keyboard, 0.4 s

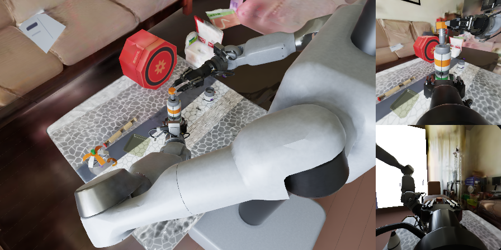R -49 664 635, -78 0 -63, -63 0 78, 26. L -54 837 631, -5 46 89, 100 0 5, 56. Camera 992, 0 82 58, 100 0 0

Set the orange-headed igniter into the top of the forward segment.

R> d1 f1 w1 x26 L> x41
